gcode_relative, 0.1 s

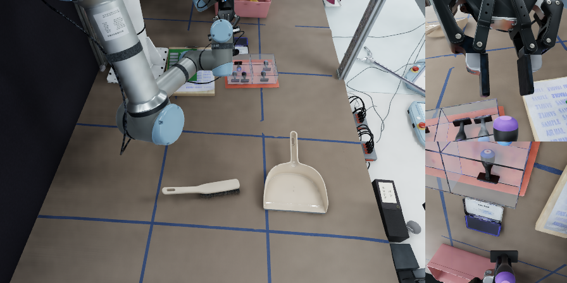R 413 -2 202, 4 79 -61, -95 -15 -26, 37. L 421 54 156, 7 -78 -62, -99 2 -13, 9. Camera 417 -1132 1000, -3 57 -82, 100 6 1

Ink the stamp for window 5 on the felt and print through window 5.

T1 G91 G1 X0.0 Y0.0 Z0.0 A0.0 B0.0 C0.0 S37.6
T2 G91 G1 X0.0 Y0.0 Z0.0 A0.0 B0.0 C0.0 S0.4
